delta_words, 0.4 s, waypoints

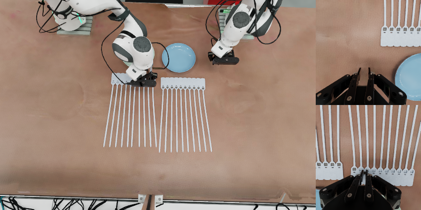R -56 994 467, -1 100 1, -100 -1 1, 11. L 349 981 585, 0 100 1, -100 0 3, 27. Camera 1022, 1 95 31, 100 -1 0

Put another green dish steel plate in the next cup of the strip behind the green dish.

R right 16 down 2 near 7 cw 1 tipright 1 close 1 L close 1
